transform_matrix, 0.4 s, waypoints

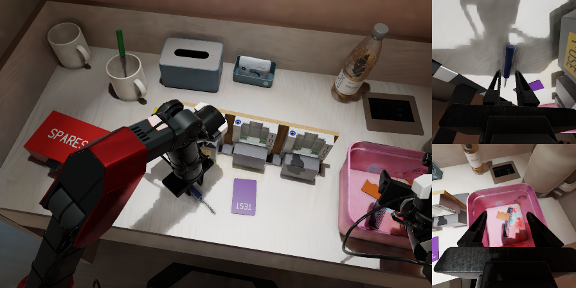R 350 -309 144, 80 -17 -57, -21 -98 0, 77. L 308 99 22, -5 -10 -99, 84 -54 1, 26. Camera 46 -7 692, 49 10 -86, 21 -98 0
right matrix: 0.557 -0.206 0.805 0.350 -0.120 -0.979 -0.167 -0.309 0.822 -0.004 -0.569 0.144; gripper: 0.077
left matrix: 0.536 0.843 -0.052 0.308 0.837 -0.539 -0.097 0.099 -0.110 0.008 -0.994 0.022; gripper: 0.026

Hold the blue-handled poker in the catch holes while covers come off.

right matrix: 0.549 -0.219 0.807 0.350 -0.125 -0.976 -0.180 -0.309 0.827 -0.002 -0.563 0.145; gripper: 0.078
left matrix: 0.619 0.781 -0.083 0.307 0.774 -0.624 -0.104 0.100 -0.134 0.000 -0.991 0.013; gripper: 0.027
